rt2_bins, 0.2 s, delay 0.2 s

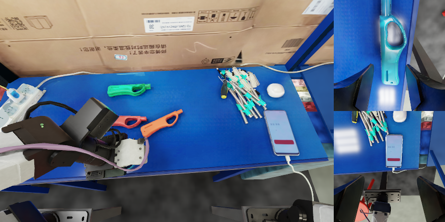R 274 -355 319, 50 -1 -87, -1 -100 1, 87. L 159 164 37, 3 -31 -95, -100 -6 -1, 52. Camera 58 5 557, 45 -1 -89, -1 -100 0

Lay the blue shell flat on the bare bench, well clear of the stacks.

0 128 128 128 128 128 128 0 128 145 147 128 127 128 38
